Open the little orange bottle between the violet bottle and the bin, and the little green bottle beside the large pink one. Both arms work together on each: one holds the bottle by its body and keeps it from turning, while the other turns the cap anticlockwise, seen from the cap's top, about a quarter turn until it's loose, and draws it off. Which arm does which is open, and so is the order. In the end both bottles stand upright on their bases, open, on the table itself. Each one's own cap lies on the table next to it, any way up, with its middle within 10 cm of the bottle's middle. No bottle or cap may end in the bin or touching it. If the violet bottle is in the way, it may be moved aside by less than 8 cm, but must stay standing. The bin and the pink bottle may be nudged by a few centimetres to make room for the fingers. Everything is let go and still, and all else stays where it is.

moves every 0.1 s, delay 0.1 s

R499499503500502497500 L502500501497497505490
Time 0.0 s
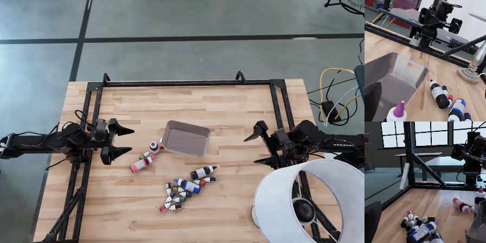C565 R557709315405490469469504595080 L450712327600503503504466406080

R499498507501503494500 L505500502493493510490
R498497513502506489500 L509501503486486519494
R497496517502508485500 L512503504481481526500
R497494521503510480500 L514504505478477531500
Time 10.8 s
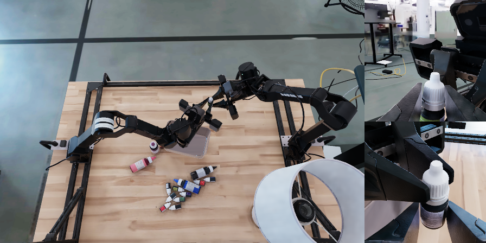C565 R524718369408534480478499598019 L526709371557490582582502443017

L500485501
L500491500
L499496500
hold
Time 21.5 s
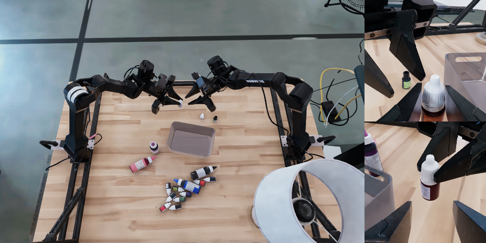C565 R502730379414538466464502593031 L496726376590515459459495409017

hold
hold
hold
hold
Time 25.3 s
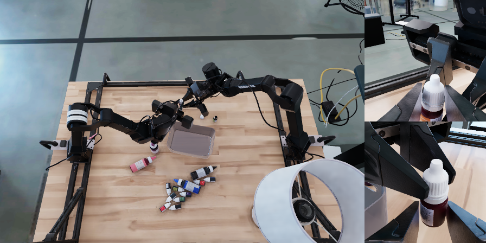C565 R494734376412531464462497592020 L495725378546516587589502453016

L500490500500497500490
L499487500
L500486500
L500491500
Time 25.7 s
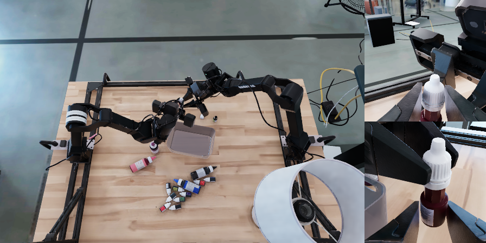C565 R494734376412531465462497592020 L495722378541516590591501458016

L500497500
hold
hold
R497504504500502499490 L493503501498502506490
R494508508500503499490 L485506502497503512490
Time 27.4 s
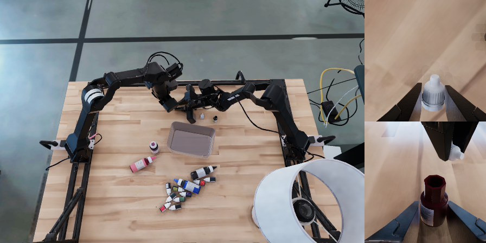C565 R487758386407536498498501600020 L472754391502600501561500421017

R500504500 L500512500
R501502500 L500511500
L500507500
L500503500
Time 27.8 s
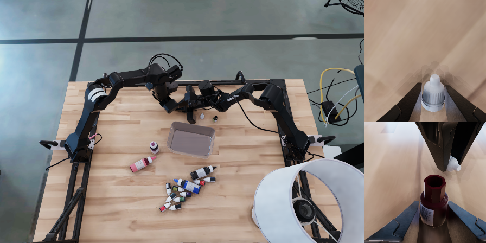C565 R487759386407536498498500600020 L472758391502600499561498421017

hold
L499502499
L499502499
L500502500
L500503500
L500502500
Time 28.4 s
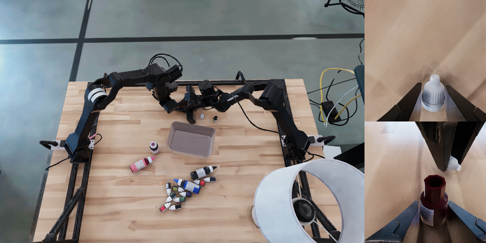C565 R487759386407536498498500600020 L472758391502600499561498421017

L499502500
L499503499
R499500499499500500514 L500502500500500501514
R500500500500500500513 L500501500500500501510
R506491500500500500511 L499490500500500500508
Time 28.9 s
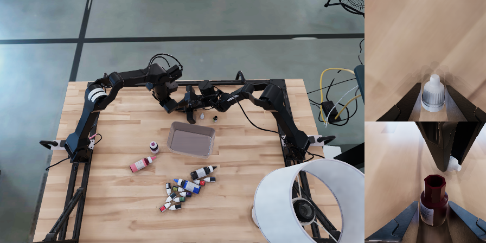C565 R487760386407536498497500600026 L472758391502600499561498421022

R511483500 L498479499
R516468500499500499500 L499462495503500496500
R519458499499500498500 L499452492506500492500
R514449495498500495500 L498446483509500488500
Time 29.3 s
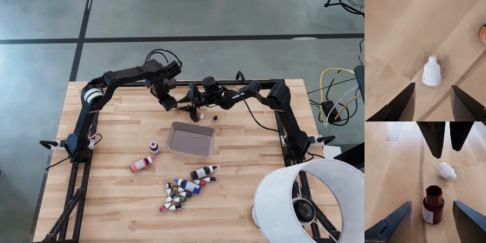C565 R492751386407537497497502600032 L472748390505600501561498420026

R506442492497500494500 L497445475511500486500
R499452493498500495500 L497460478508500490500
R496467495 L498473484505500494500
R497486498 L499489492
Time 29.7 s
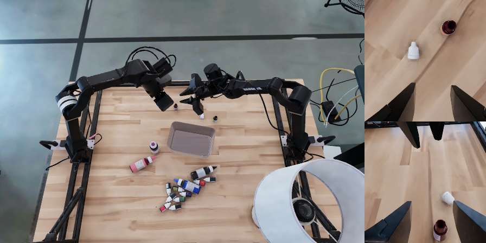C565 R494732384410544495497505600032 L471729383520597513560499420026

R498493499 L499496497
hold
hold
R500498501
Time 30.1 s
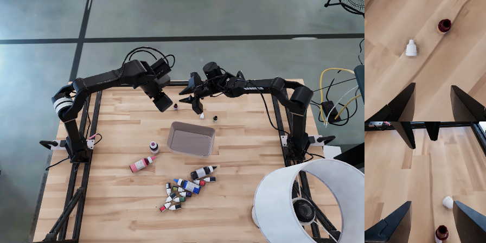C565 R494730383410544496497505600032 L471727381521597514560499420026

R500498501
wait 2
R508499498499500497500
R516500496500500494500
R531501492500501488500
R542501489500501484500
R552501487500500480500
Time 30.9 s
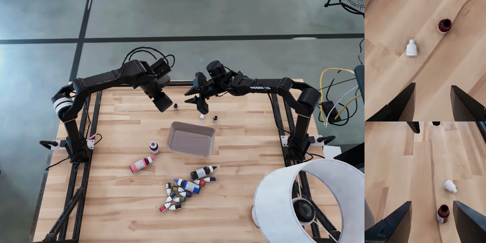C565 R502729381416554496499505600032 L471727381521597514560499420026

R556502486500500479500
R554502487500500480500
R549502488500500482500
R535501491500499487500
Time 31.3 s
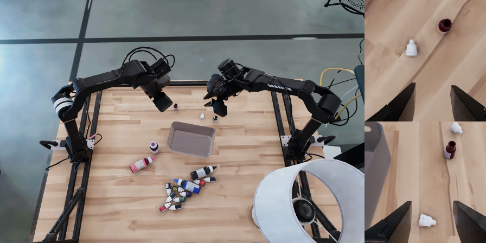C565 R524729376433575496500505600032 L471727381521597514560499420026

R524500494500500491500
R511500497500500496500
R503500500
hold
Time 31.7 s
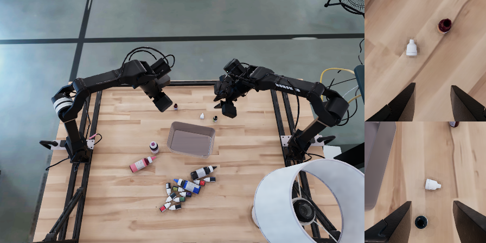C565 R532729374442581496500505600032 L471727381521597514560499420026

hold
hold
hold
hold
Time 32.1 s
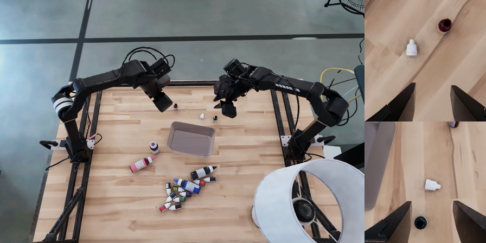C565 R532729374442581496500505600032 L471727381521597514560499420026

hold
hold
hold
hold
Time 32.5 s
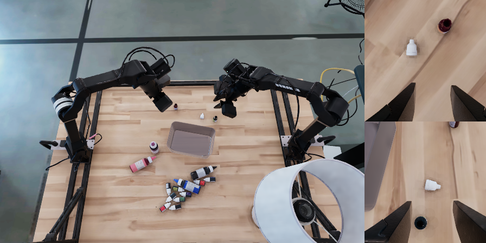C565 R532729374442581496500505600032 L471727381521597514560499420026

hold
hold
hold
hold
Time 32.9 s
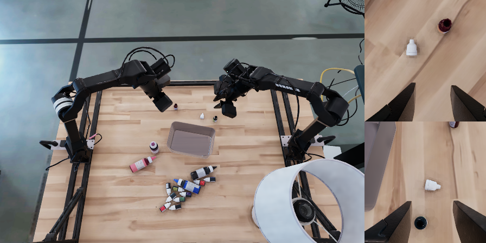C565 R532729374442581496500505600032 L471727381521597514560499420026

done
